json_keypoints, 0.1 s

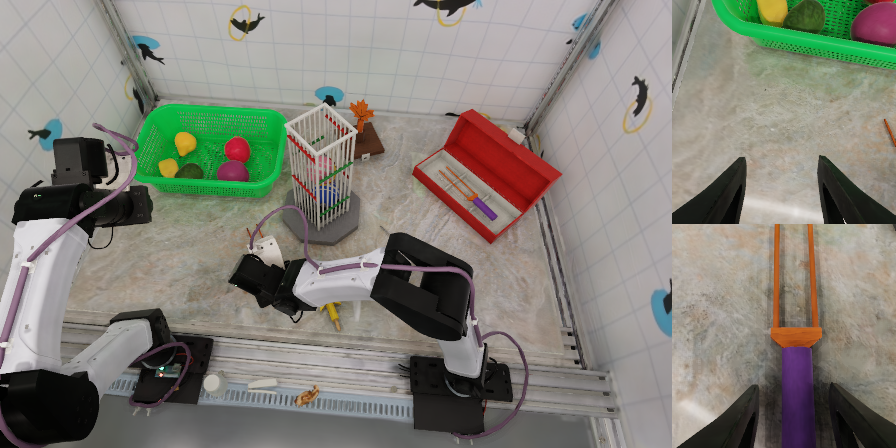R 182 104 21, 51 29 -81, 51 -86 1, 40. L 231 356 200, 55 12 -83, 21 -98 0, 40. Camera -156 -47 829, 52 2 -85, 8 -100 2
{"right": {"points": [120.9, 69.3, 118.2, 166.8, 129.9, 20.6, 197.3, 78.7, 21.4]}, "left": {"points": [165.1, 342.1, 298.7, 237.5, 327.0, 199.6, 224.8, 385.5, 199.5]}}

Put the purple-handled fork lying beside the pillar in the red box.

{"right": {"points": [120.8, 69.3, 118.1, 167.6, 128.1, 20.5, 195.8, 80.9, 21.1]}, "left": {"points": [165.3, 342.1, 298.9, 237.7, 327.1, 199.8, 225.0, 385.5, 199.7]}}
